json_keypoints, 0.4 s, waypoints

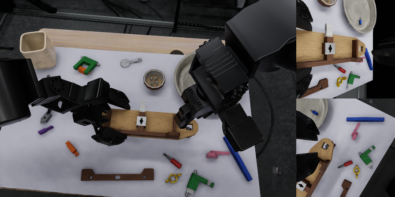R 367 -79 179, 0 0 -100, -50 86 0, 27. L 367 91 108, 0 -70 -72, -100 0 0, 76. Camera 155 21 759, 41 3 -91, 7 -100 0
{"right": {"points": [366.7, -80.1, 298.7, 378.5, -99.9, 178.5, 354.7, -59.1, 178.8]}, "left": {"points": [367.2, 174.6, 194.1, 318.9, 91.3, 107.9, 414.7, 90.9, 107.9]}}

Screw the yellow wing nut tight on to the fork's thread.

{"right": {"points": [366.6, -80.0, 298.6, 378.2, -99.3, 178.5, 354.6, -59.0, 178.8]}, "left": {"points": [367.2, 175.8, 190.9, 339.5, 92.5, 104.7, 394.3, 92.2, 104.7]}}
